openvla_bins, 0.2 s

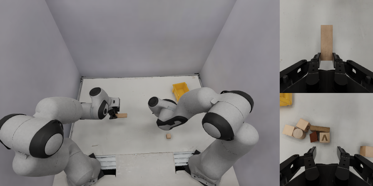R 197 199 1191, 36 45 82, 17 83 -53, 50. L -179 160 1135, 22 52 83, 3 84 -53, 28. Camera 1168, 1 -55 -84

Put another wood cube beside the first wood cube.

128 128 128 128 128 128 150 128 128 128 128 128 128 0
